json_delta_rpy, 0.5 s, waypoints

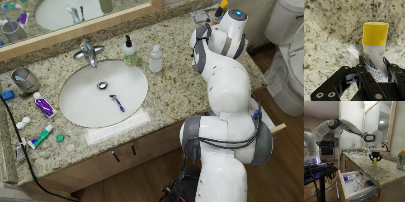R 372 -679 30, 7 0 -100, -26 97 -2, 34. Camera 195 -18 979, 26 -33 -91, -78 -62 0

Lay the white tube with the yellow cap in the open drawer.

{"arm": {"position": {"x": -103.3, "y": 32.5, "z": 68.2}, "rotation": {"roll": -3.6, "pitch": 3.4, "yaw": -40.5}, "grip": 0.00}}
